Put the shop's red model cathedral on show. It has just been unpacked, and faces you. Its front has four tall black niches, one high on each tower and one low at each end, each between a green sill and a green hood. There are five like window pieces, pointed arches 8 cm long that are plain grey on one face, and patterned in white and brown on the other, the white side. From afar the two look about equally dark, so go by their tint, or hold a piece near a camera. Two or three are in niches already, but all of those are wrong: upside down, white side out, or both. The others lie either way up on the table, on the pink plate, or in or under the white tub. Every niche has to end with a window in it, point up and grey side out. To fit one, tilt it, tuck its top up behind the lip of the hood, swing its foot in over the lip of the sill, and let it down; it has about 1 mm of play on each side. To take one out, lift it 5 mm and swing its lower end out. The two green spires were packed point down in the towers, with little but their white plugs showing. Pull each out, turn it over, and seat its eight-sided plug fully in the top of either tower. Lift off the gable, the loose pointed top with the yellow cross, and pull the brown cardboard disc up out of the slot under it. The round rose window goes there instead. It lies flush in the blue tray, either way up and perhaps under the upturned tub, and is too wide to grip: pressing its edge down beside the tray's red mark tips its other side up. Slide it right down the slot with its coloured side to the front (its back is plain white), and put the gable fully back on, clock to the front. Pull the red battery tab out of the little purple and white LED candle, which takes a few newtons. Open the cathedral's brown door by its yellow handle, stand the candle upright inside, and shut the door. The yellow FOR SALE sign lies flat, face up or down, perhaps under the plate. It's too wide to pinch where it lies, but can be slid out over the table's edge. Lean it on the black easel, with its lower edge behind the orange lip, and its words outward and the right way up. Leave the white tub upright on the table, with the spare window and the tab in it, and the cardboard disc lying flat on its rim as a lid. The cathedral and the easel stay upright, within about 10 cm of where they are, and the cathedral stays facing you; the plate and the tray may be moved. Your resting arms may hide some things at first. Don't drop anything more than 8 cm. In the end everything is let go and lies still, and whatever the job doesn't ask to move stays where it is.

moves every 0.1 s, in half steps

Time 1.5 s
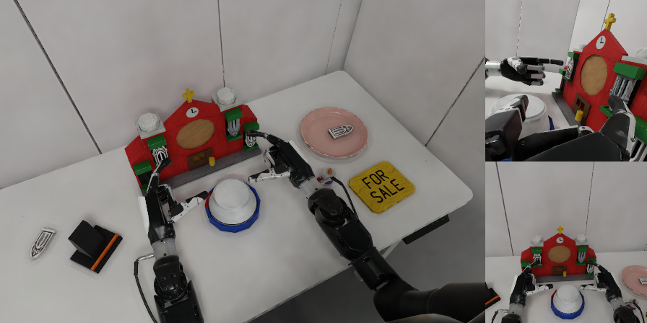C554 R508665378401489490493478597104e584681298 L469664360568479570427478564104e489681251

R491496495510492489500
R481492489519482478500 L496498499
R479490489524478473500 L496496499
R479488491524478473500 L496498499
R479490489524478473500
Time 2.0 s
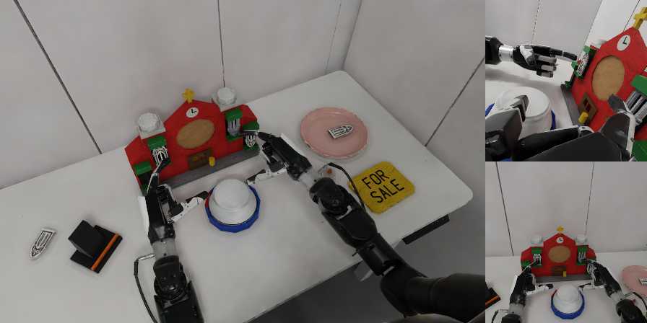C554 R503664376403509476474467591104e588678305 L469664360568479570427478564104e489681251

R479490489524478473500
R481490489524478473500
R481490489524480471500
R481492489524480471500
R482490485524478473500
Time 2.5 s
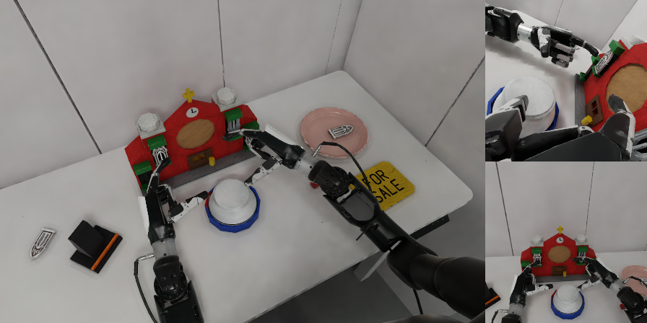C554 R499664372414537465451460577104e592672317 L469664360568479570427478564104e489681251

R484492486524478473500
R486492486526480473500
R488494484526480473500
R488494482524478473500
R492496483524478471500
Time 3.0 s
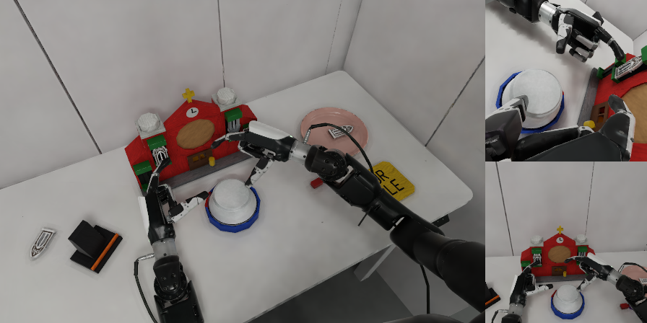C554 R496664369433563461429461559104e594665327 L469664360568479570427478564104e489681251

R492494483526478473500
R495496481528478474500
R497498479526480473500
R499498480526478473500
R501498480526478473500
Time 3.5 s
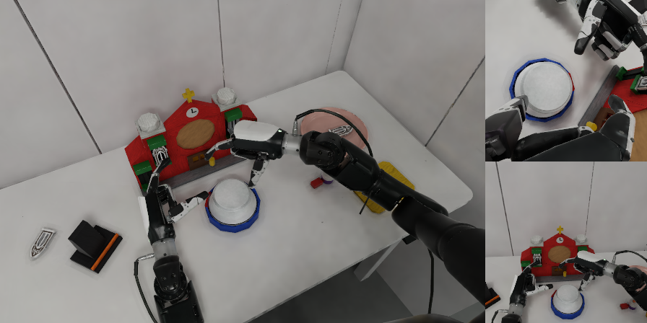C554 R496665365456584467413469539104e594656335 L469664360568479570427478564104e489681251

R503500482528480474500
R501500480528480474500
R503502478528478474500
R503502480528478474500
R502502484528480474500
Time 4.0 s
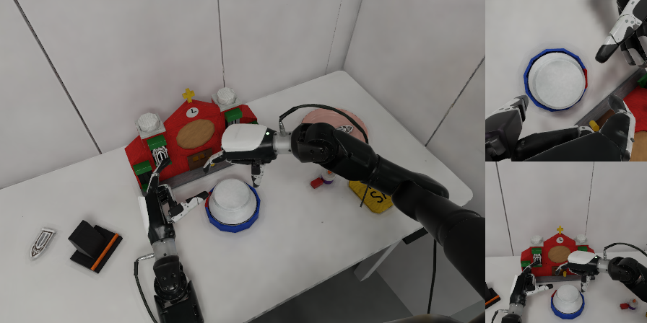C554 R497667361481597483403484519104e592648341 L469664360568479570427478564104e489681251

R502502484528480474500
R500502484528480474500
R498504486526480473500
R497512490516488484500
R497516493507494495500
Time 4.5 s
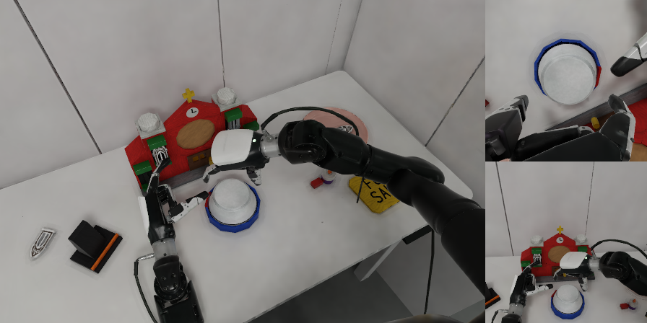C554 R498668360500600500400500507104e588642345 L469664360568479570427478564104e489681251

R499520494
R499522494
R499522494
R501522494
R501522494
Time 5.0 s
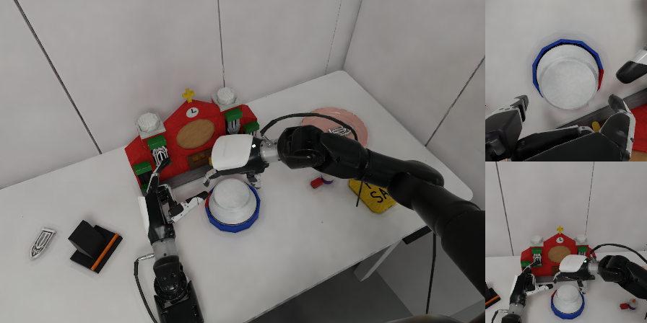C554 R498672360500600501400500506104e589643344 L469664360568479570427478564104e489681251

R501516494
R499510494
R499504496
R499504496
R499504496
R499504496
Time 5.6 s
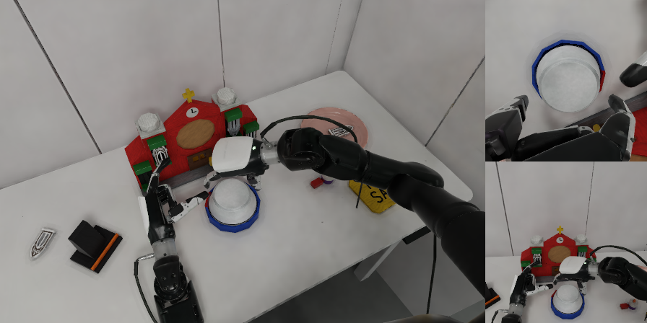C554 R498674359501600501400501506104e589644344 L469664360568479570427478564104e489681251

R499502496
hold
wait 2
R500510500
R498520500
R500526500
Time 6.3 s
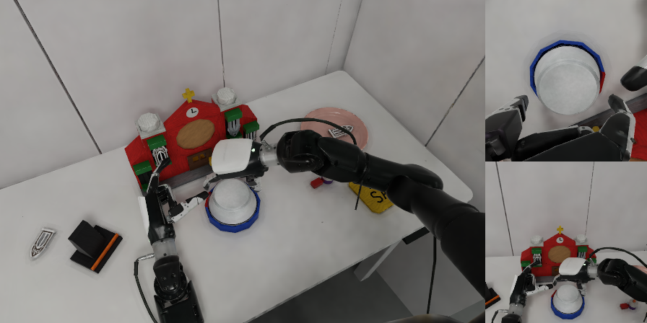C554 R497676359500600501400500505104e589645343 L469664360568479570427478564104e489681251

R500524498
R502520498
R500518498
R500518498
R500518498
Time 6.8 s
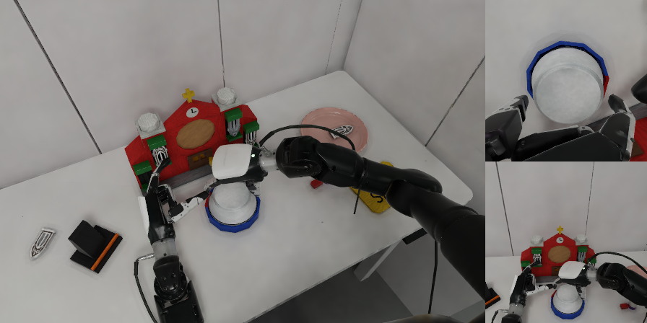C554 R497680359500600501400500505104e589647342 L469664360568479570427478564104e489681251

R502514498e508496503
R502510500498500502474e507494505
R502504502500500500474
R503500507500502500485
R503500505500502500485
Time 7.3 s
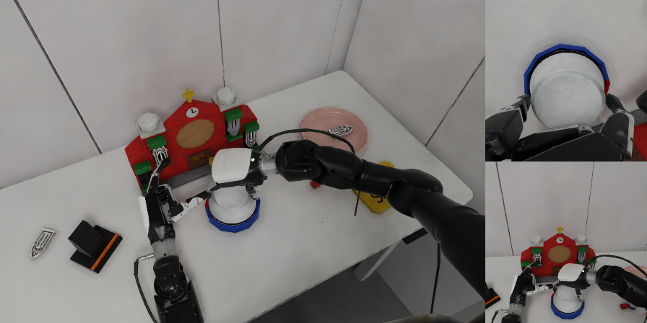C554 R497682358500600501400500504097e589647342 L469664360568479570427478564104e489681251

R503498505500502500485
R501498504
hold
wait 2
R500482502
R499466504
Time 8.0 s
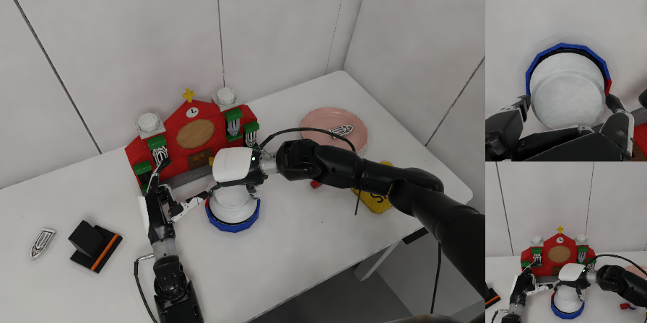C554 R498681358501600500400501505097e590646342 L469664360568479570427478564104e489681251

R499458506
R497454506
R497468504
R498484502
R498494500
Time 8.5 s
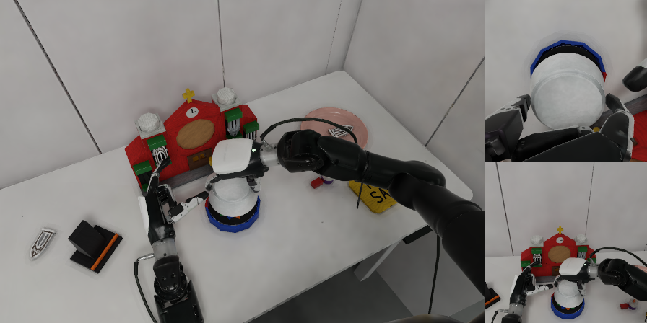C554 R498675359500600500400500505097e590643344 L469664360568479570427478564104e489681251

R498496500
R498496500
R498496500
R498496498
R498496498
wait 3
R500490500495502503490 L480512483493508503500
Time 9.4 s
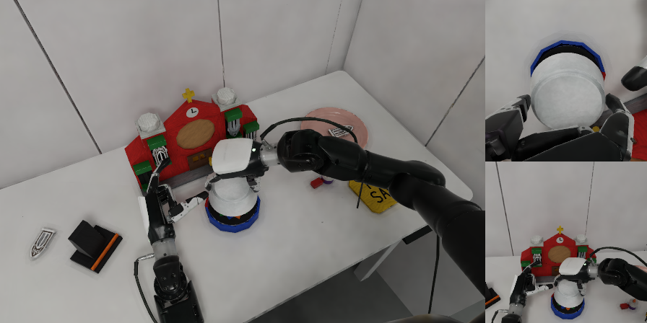C554 R498675359500600500400500505097e590643344 L469664360569479569427479565104e488681251

R500482500489504505490 L458524466489514509500
R499476504487506506490 L438534453484516514500
R501484506493504503490 L446524464488508510500
R499492506489506507490 L447514462488510510500
R498498500479508509490 L448504454488518510500
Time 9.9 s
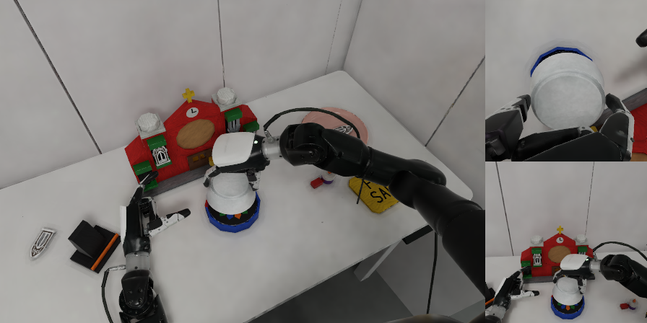C554 R497670358495599490400495508097e590643344 L460669352578489561438481576104e475679244

R498500500476508511490 L443500449488520514500
R496500501476510511490 L433484446488518516500
R492498499476508511490 L437470447490520515500
R490496499476508513490 L441462445490520515500
R490496499476508513490 L446450450492518515500
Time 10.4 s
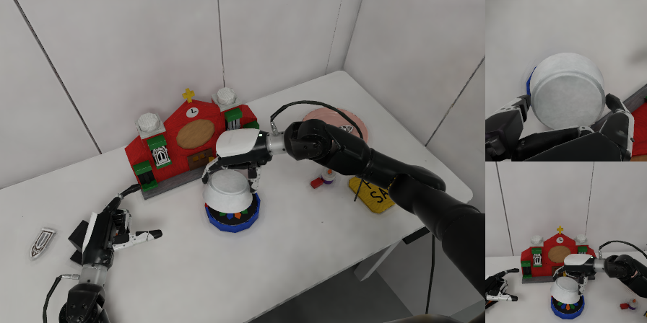C554 R496669358486595472402490515097e590646343 L450666341588500548453483587104e459674237

R490496499476510513490 L454440455494518515500
R488498498474510512490 L459434458496520516500
R486498496474508511490 L467428463498518514500
R486498498476508511490 L472422468500516514500
R486498498476508513490 L478420471500516514500
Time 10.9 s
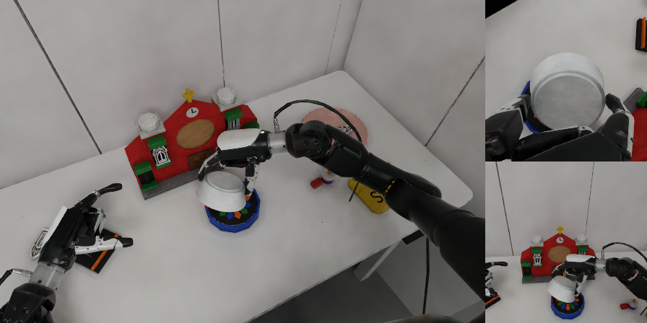C554 R493667357473584454405484525097e589649340 L442650330594510531470483594104e444663234

R490500499485506508490 L486446482501510510500
R490502499485506508490 L490444484501508508493
R487498494479506509490 L497436481501512508493
R484496496474508512490 L499422480502514512500
R490500499485506508490 L496442487503508510500e463454493
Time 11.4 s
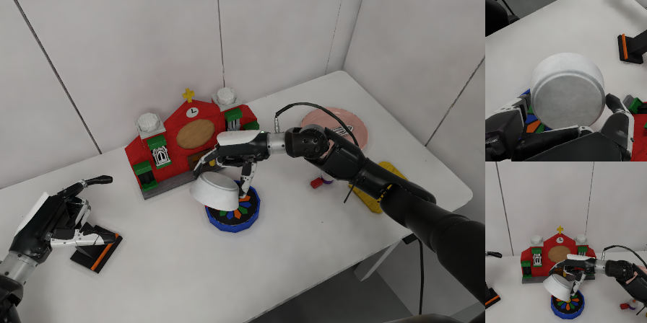C554 R490665356465574443407481532097e587652338 L441636326596515522481481596099e436654234

R490502499485506508490 L501442490503508508496e465452491
R488498496479508509490 L506440489500508512500
R484498496474508511490 L508426487502510512500
R484498496474508511490 L514414490506510513495
R484498496474508512490 L517414494508510513495
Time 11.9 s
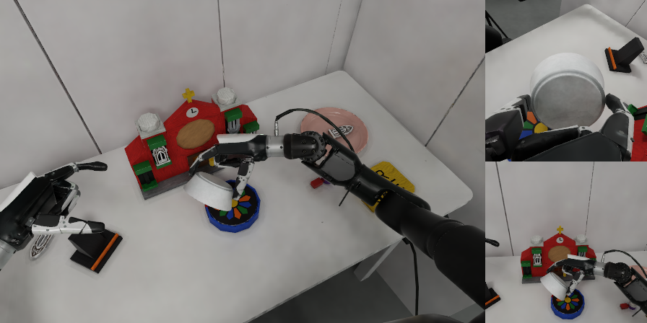C554 R487663355456560433411480541097e584655335 L443621324597521516489478597090e429644234

R484498496474508512490 L521414497508510513500e469434504
R482500495474508512490 L523416505509506511491e469432504
R482498495474508511490 L522424515506498515491
R483498494474508511490 L526424518508498513500
R483496494472510512490 L525452540509490511487
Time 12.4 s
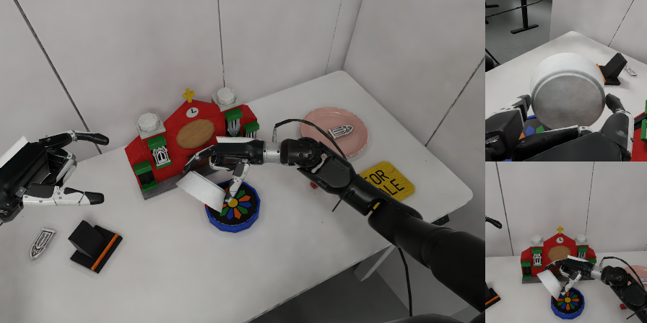C554 R483661354447540425416481550097e581659331 L448604327595528516493472596075e425633237

R481496493470510514490 L519482563509480507486e497480520
R482500495476508513490 L516500559506482503495e497484510
R484502496478506511490 L511536540498486502492
R484498496476506511490 L494554531498482500491
R484498496476506511490 L488568529498480498500
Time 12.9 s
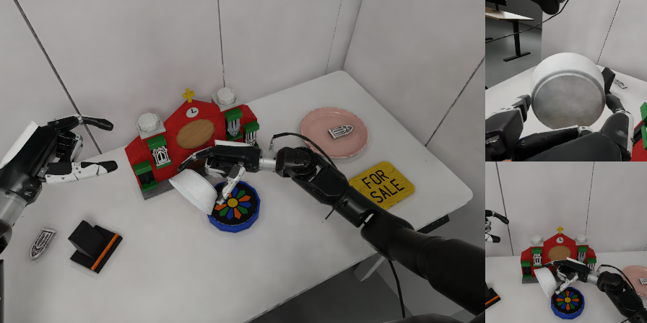C554 R479660353440519423420484558097e577663326 L448608338590529533477468592055e425632239

R488500496483504508490 L495558520496488497500e501510482
R488502496483506508490 L498564512494490497493e497506475
R486498496479508509490 L489572507496488499493
R483496494474508512490 L479576505496484499500
R483498492474506512490 L486586500495484495494e506528469
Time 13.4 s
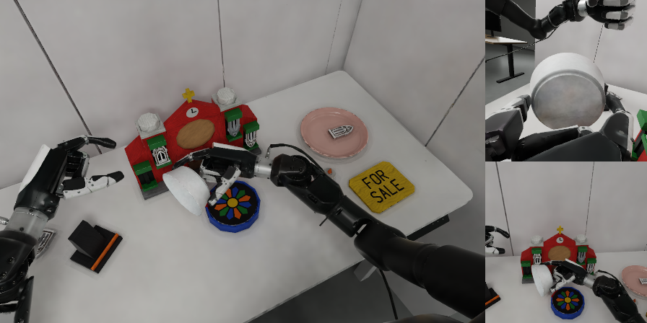C554 R476658352435500424424488564097e574666322 L445623341586528543465471589046e426638235

R483500494474506512490 L493588495495486495493e507526467
R482500495474506511490 L495592489492488497500
R482500495472506512490 L490588482494488497494
R483498494472508512490 L495586477497488495493
R481498493474508511490 L499584476497488493500
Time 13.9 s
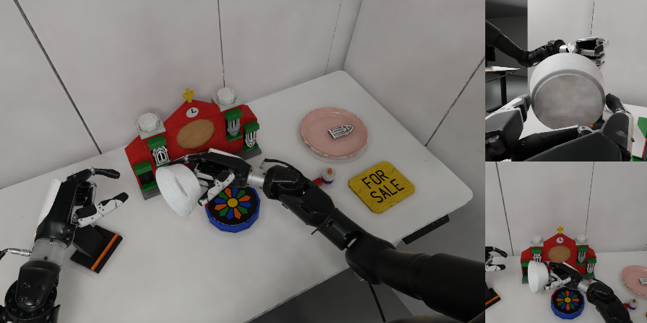C554 R472656352432478430429495570097e569669316 L443641339582527551455475586033e429645227

R481500491474506511490 L508584469497490493500e518534456
R483496492474506512490 L515582464501490494500e521534452
R483496494474506512490 L518582458501492494500
R479496493470506514490 L531558454513492496500
R477498493468508514490 L543534454521492497500
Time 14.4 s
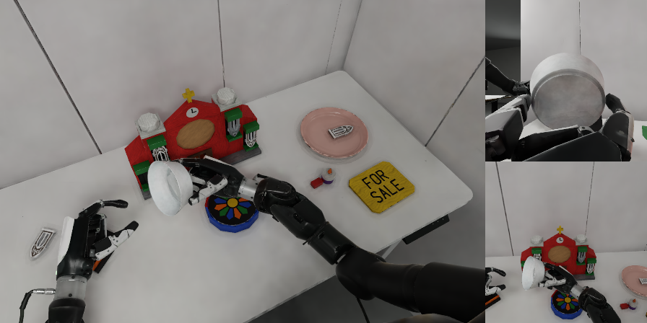C554 R468654351432457441433503574097e563671309 L446655331577522559447470580033e435654218

R481500491476506511490e489506480 L544518462519496495500
R481498489474506512490e490506482 L539508481519500497500
R481502489474504511490 L533498499522502501500
R483502492479504507490 L527494506518502499500
R489502490489502505490 L521500511508500497500
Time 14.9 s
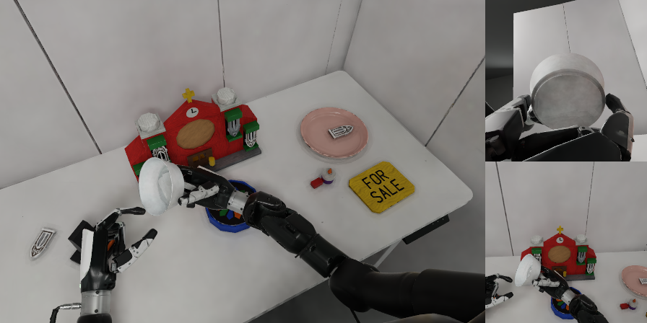C554 R464653350435440454435513575097e560672305 L455655328578512561448458575033e442661215

R496502497 L516504512e520522513
Re512500512 L516500512e518520513
Re514500514 L514498512
R499504496 L515500510
L517500510
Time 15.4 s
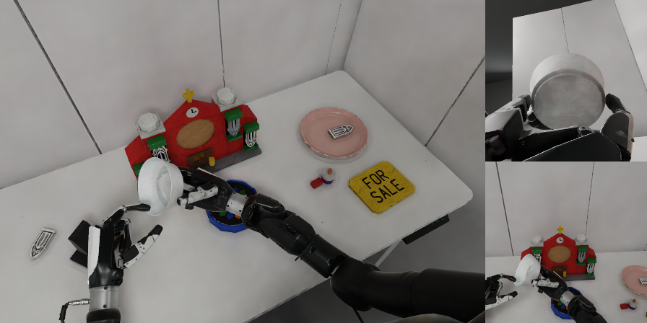C554 R464653350435438456435514575097e561672305 L457656330577511562447458574033e444664217

L515500510
L511496508
Re509500509 L507496505
Re509500509 L504498503
hold
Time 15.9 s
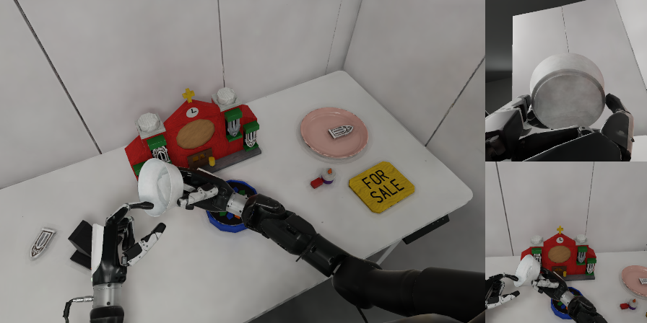C554 R464654350435439455436514575097e562672306 L458656331578511562447458574033e445665218

hold
hold
hold
hold
hold
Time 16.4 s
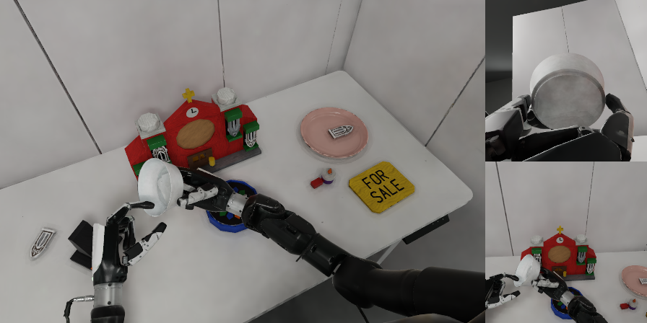C554 R464654350435439455436514575097e562672306 L458656331578511562447458574033e445665218

L510500503500500502500
L517500508497498504500
L521500509
L513498506
L511498506498500502500
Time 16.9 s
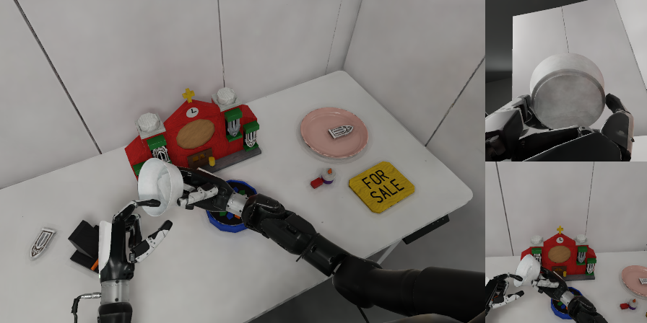C554 R464654350435439455436514575097e562672306 L461656333577514562447458574033e446666220

L511500506
L515498506498500502500
L517500506496500501500
L511500506
L506498503500500500470
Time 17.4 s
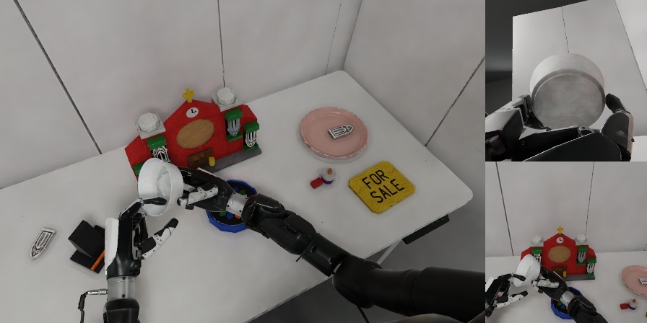C554 R464654349435439455435513575097e562672306 L464656334576517563447459575021e446666221

L502498502502500500470
hold
hold
hold
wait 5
R500498500500500500514
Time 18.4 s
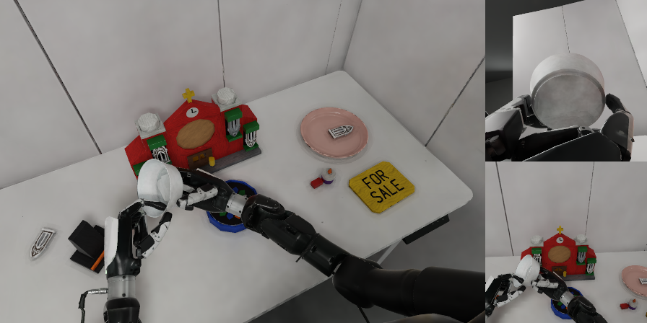C554 R464654349435439455435514575097e562672306 L464656335576516563447459574005e446666222

R500498500500500500511
R513510508500500500509
R522520515
R528524518
R524528516 L496498499
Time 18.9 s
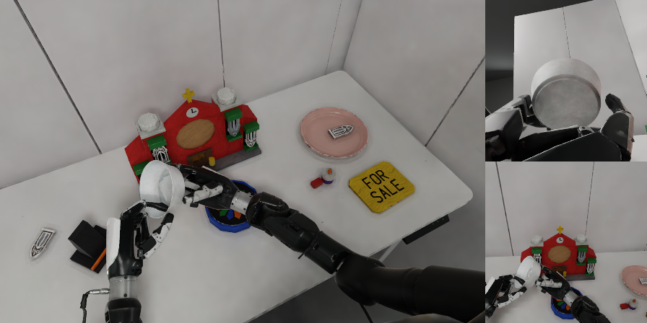C554 R467655352435439455436512576098e564672308 L464657335576517563447459575005e446666222

R519524511 L496496499
R513522508e516500514 L496496499
R513518506e516500514
R510522501
R510518501
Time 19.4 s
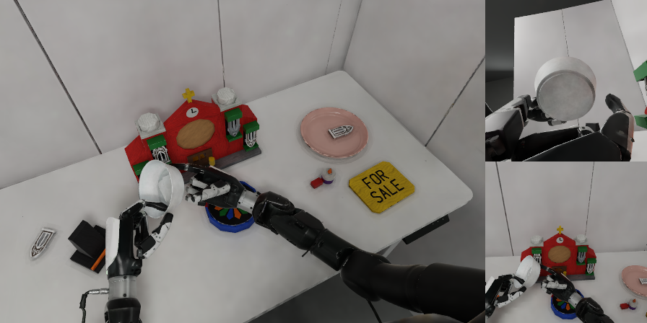C554 R471658355435439456436513576098e567672310 L464657335576517563447459575005e446666222

R510516503
R506512501
R502510498
R501506496
R501504496
R501504496
R501504496
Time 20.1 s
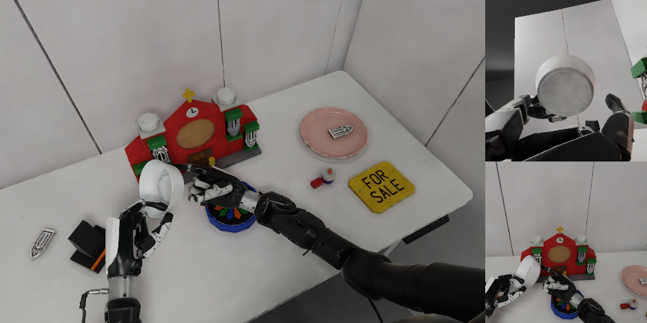C554 R472659356435439456436513576098e567672310 L464656335576517563447459575005e446666222

R501504496
R501504496
R500504498
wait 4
L485512476495498507500
L468522453490496515500
L454530437485494518500
L462524452488494514500
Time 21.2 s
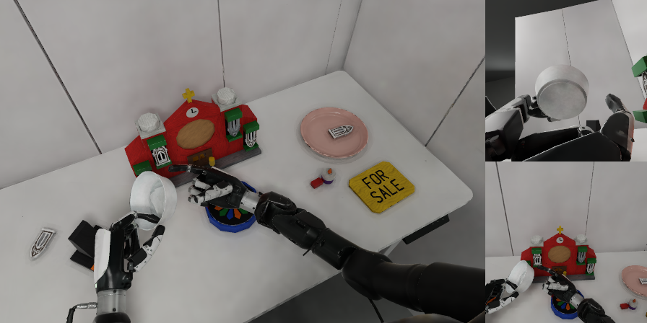C554 R472660355435439455436513575098e567672310 L461658329574523563449459576005e444663215

L465524451490494517500
L461524444487494518500
L457526433485494520500
L466520455490496515500
L468522455490496515500
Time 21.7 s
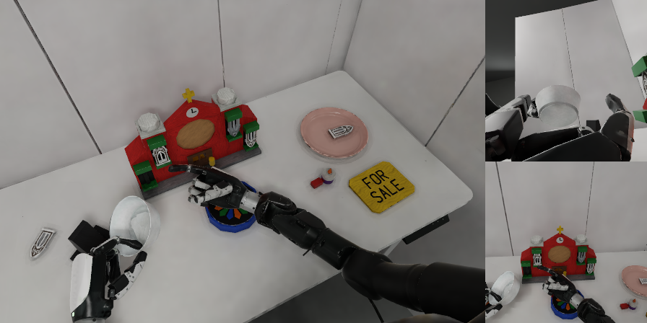C554 R472660355435439455436513575098e567672310 L452663317568539563451460577005e440656203

L463524446488494516500
L459524434485492520500
L470518453488494514500
L470518453488494514500
L463520444485494518500
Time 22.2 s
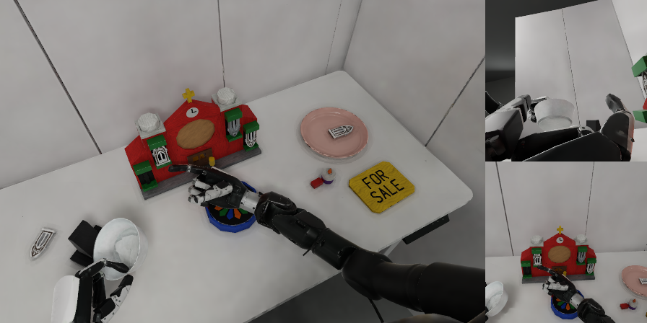C554 R472660355435439455436513575098e567672310 L446668305560553560453462580005e438648192

L455524433483492522500
L468518453488494514500
L470518453488494514500
L465520445485492518500
L459522436483492522500
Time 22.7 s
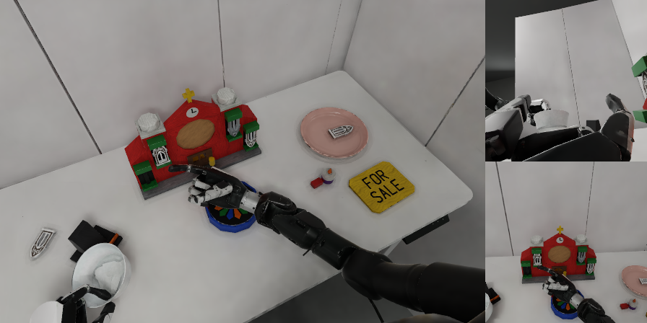C554 R472660355435439455436513575098e567672310 L438672293549567556454464581005e437638183

L457526431479492523500
L461526432479490523500
L466520441481492520500
L476522452481494520500
L481524463481494522500
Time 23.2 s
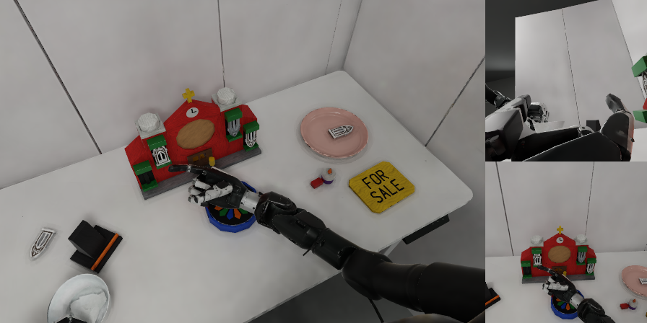C554 R472660355435439455436513575098e567672310 L430678280532582547455470584005e436628177

L488522472483496518500
L492514483490498511500
L497514492495500505500
L496516497
L496518499
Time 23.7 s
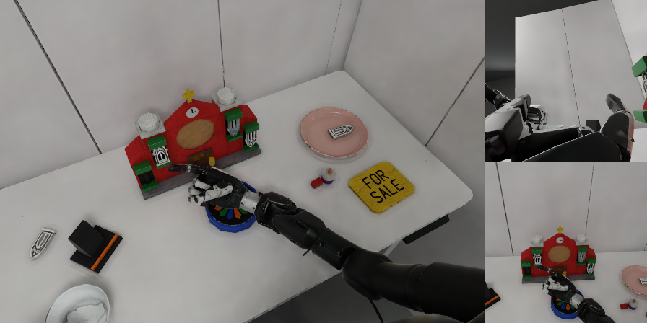C554 R472660355435439455436513575098e567672310 L430681277527587542456473585005e436627176

L496518501
L497518504e510526499
L499518504e512528498
L500512502
L498510500
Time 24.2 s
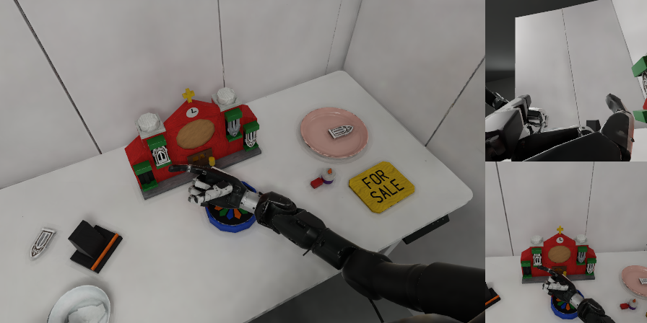C554 R472660355435439455436513575098e567672310 L429684278526587542456472585005e438631176

L498504500
hold
hold
hold
L510502518500512500500
L519502535500526500500
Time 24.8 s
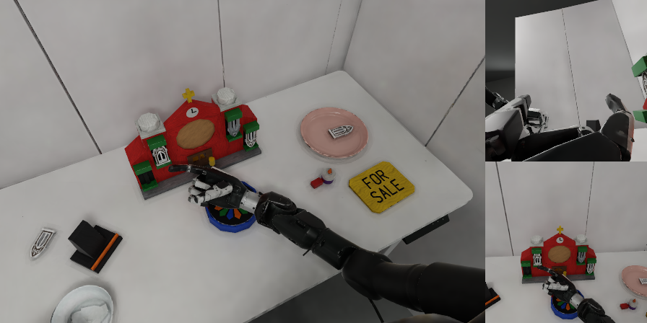C554 R472660355435439455436513575098e567672310 L431685279529587540460473588005e437632178

L524498548500534502500
L521494553499534504500
L518500555499534504500
L518508557499534504500
L508510542502520502500
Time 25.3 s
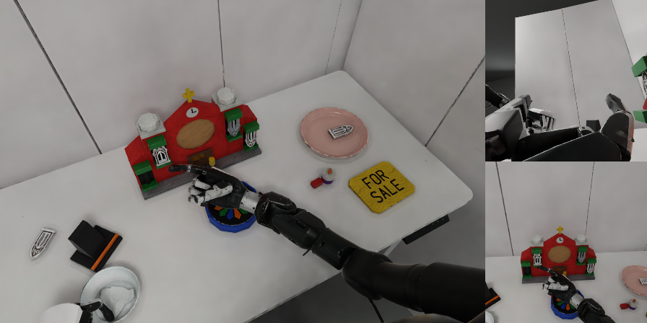C554 R472660355435439455436513575098e567672310 L436687288537588529485475596005e433635186

L501510524502506500500
L499514508
L500520500
L498516498500500500526
L499514496498498500526
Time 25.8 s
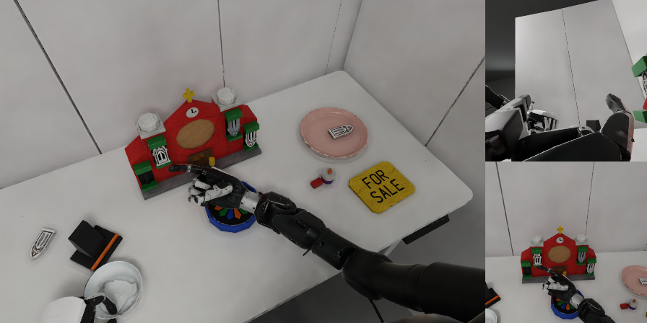C554 R472660355435439455436513575098e567672310 L436689291537588530489473596007e433638190

L491488491498498500516
L486460486498500500505
L478448481
L471444480
L482468483
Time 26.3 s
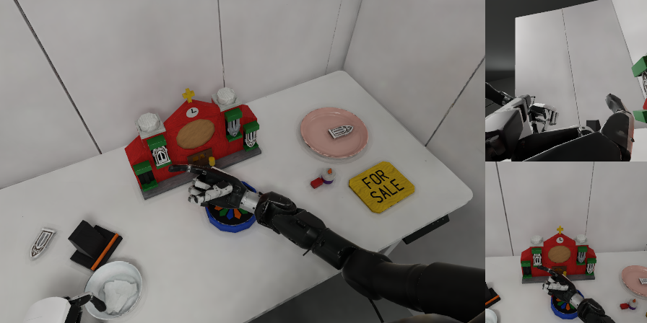C554 R472660355435439455436513575098e567672310 L433681289538588530487473595019e431631187

L491490489
L499502492
L503504494
L503502494
L501502496
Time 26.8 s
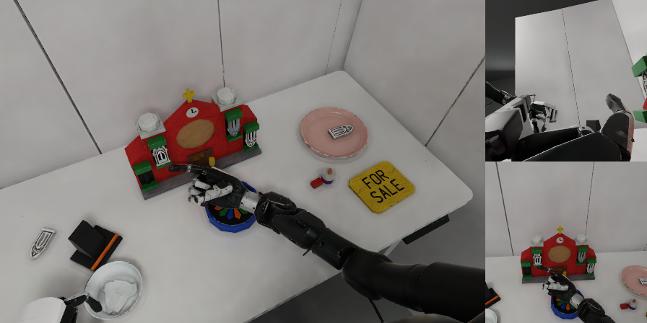C554 R472660355435439455436513575098e568672310 L432679288537588530488473596019e431629187

L499504496
hold
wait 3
R510504483513492494500 L506500501500502498500
R523510469526484488500 L514500500
R531512464535480483500 L510500499
